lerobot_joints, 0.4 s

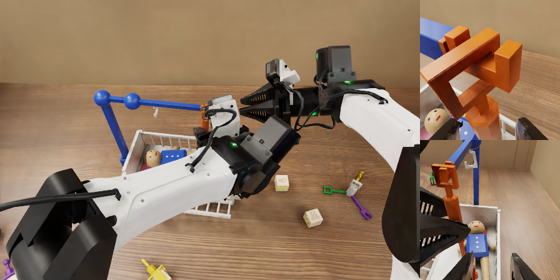R joints 6 118 94 -26 -75 -52, 451 -40 237, 7 98 -19, 100 -6 7, 26. L joints -47 111 85 -32 -68 -50, 411 43 208, 81 49 -32, 49 -87 -11, 35. Camera 7 -5 703, 60 6 -80, 5 -100 -4
{"right_j1.pos": 6.2, "right_j2.pos": 117.7, "right_j3.pos": 94.4, "right_j4.pos": -25.8, "right_j5.pos": -74.8, "right_j6.pos": -52.2, "right_grip.pos": 29, "left_j1.pos": -46.9, "left_j2.pos": 111.1, "left_j3.pos": 84.6, "left_j4.pos": -32.2, "left_j5.pos": -68.4, "left_j6.pos": -50.2, "left_grip.pos": 38}

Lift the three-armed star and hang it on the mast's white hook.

{"right_j1.pos": 6.2, "right_j2.pos": 117.7, "right_j3.pos": 94.4, "right_j4.pos": -25.8, "right_j5.pos": -74.8, "right_j6.pos": -52.2, "right_grip.pos": 29, "left_j1.pos": -49.4, "left_j2.pos": 110.6, "left_j3.pos": 87.0, "left_j4.pos": -38.4, "left_j5.pos": -70.1, "left_j6.pos": -54.7, "left_grip.pos": 40}
